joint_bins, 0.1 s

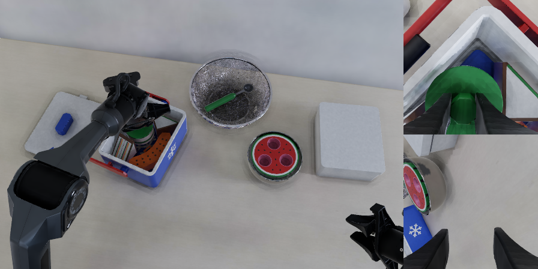R joints -26 88 -33 64 57 -33, 277 -291 112, 46 57 -68, -56 -41 -72, 40. L joints -10 119 -90 12 50 -43, 465 232 88, 28 12 -95, 43 -90 1, 22. Camera 8 -3 963, 45 7 -89, 16 -99 0

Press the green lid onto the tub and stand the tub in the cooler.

128 128 128 128 128 128 102 128 128 128 128 128 128 29
